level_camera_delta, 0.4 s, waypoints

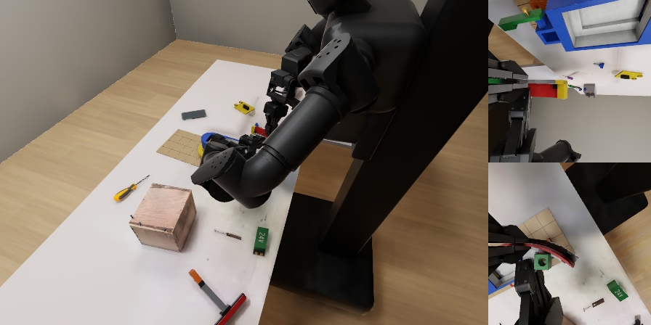R 106 651 781, -18 95 -24, -77 -29 -57, 4. L 70 666 748, 57 31 76, 14 -95 29, 7. Camera 851, 0 73 68, 100 0 0

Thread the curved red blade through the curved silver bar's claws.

R503499496499503499496 L501500500500500500493
